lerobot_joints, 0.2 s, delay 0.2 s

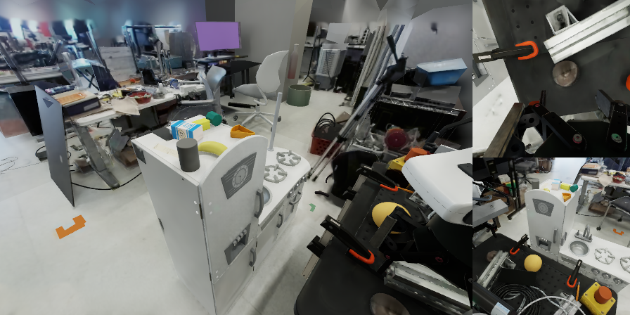R joints 24 -3 23 -172 7 170 -40, 219 218 79, 0 0 -100, -99 17 0, 78. Camera 313 466 373, 58 -58 -57, -70 -71 1
{"j1.pos": 23.9, "j2.pos": -2.6, "j3.pos": 22.6, "j4.pos": -172.5, "j5.pos": 6.7, "j6.pos": 169.6, "j7.pos": -40.3, "grip.pos": 87}

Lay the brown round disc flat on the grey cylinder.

{"j1.pos": 36.3, "j2.pos": 11.1, "j3.pos": -0.3, "j4.pos": -170.3, "j5.pos": -28.5, "j6.pos": 180.9, "j7.pos": -15.6, "grip.pos": 87}
